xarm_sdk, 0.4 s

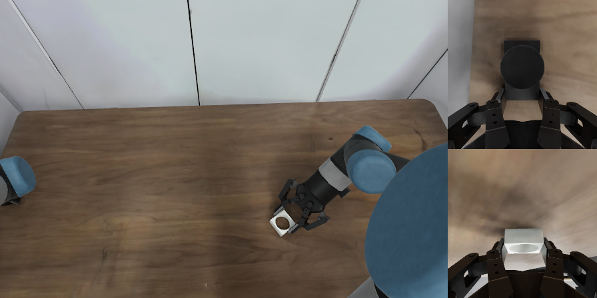R 360 -164 23, -39 61 -69, -84 -54 0, 45. L 441 584 23, 8 1 -100, 14 -99 0, 42. Camera 144 8 756, 51 -2 -86, -4 -100 0
right.set_servo_cartesian([360.2, -164.5, 22.9, 179.8, 46.1, -57.5])
right.set_gripper_position(452)
left.set_servo_cartesian([441.4, 584.1, 22.6, -179.9, -4.9, 7.8])
left.set_gripper_position(419)

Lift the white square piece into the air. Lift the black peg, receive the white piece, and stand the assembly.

right.set_servo_cartesian([365.4, -152.9, 62.2, 179.8, 46.1, -57.4])
right.set_gripper_position(56)
left.set_servo_cartesian([439.4, 563.7, 51.2, -179.9, -4.8, 5.0])
left.set_gripper_position(19)
